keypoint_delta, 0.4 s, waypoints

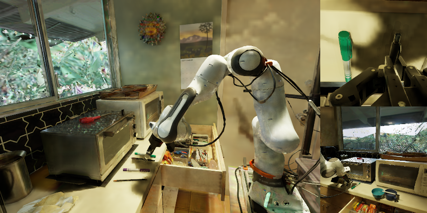R -100 484 804, -48 87 11, -23 0 -97, 14. Camera 517, -1 23 97, 100 4 0

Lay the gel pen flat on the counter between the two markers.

R495515504496500484503500510
